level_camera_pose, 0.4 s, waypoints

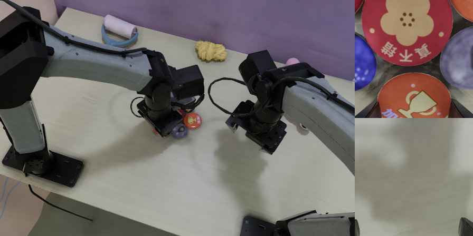R 188 628 257, -1 100 1, 78 1 -62, 75. L -30 690 313, 1 100 0, 67 -1 -74, 49. Camera 711, 2 90 44, 100 -2 0
R547657314499600501578501438075 L493673328501600500567499426049

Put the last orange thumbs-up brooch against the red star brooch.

R547657314499600501579501438075 L493673329501600501567500426045
